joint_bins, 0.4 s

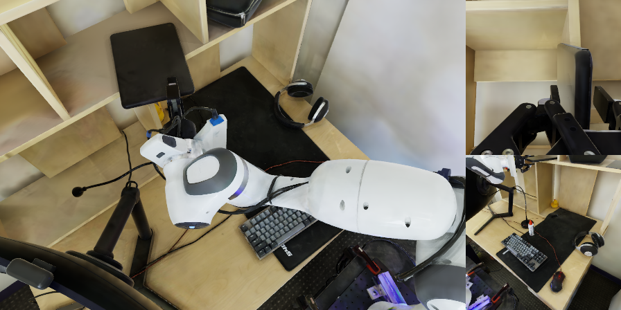R joints -3 20 27 -99 -117 118 31, 794 123 495, 87 -50 1, 2 2 -100, 42. Camera 327 341 1101, 34 -30 -89, -65 -76 1

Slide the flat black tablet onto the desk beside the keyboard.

128 128 128 127 127 127 130 121
